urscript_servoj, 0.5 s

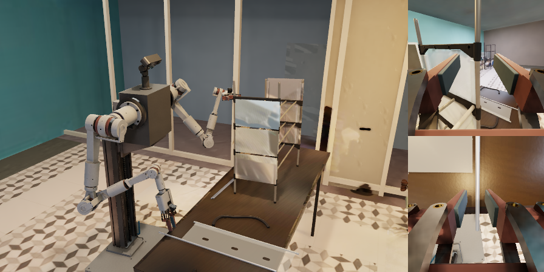R joints 87 -79 -102 -123 5 104 23, 263 -280 63, 25 -3 -97, -12 -99 0, 27. L joints 48 85 -121 -123 -89 99 20, 402 310 599, 42 -90 14, -90 -43 -5, 50. Camera 944 -1679 1114, -32 88 -34, 94 34 0
servoj([1.5204, -1.3829, -1.7836, -2.1550, 0.0823, 1.8207, 0.3991]) # right
rq_move(166) # right
servoj([0.8406, 1.4810, -2.1134, -2.1525, -1.5604, 1.7247, 0.3508]) # left
rq_move(93) # left

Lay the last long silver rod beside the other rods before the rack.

servoj([1.5032, -1.3751, -1.7886, -2.1481, 0.0757, 1.7792, 0.4130]) # right
rq_move(162) # right
rq_move(91) # left
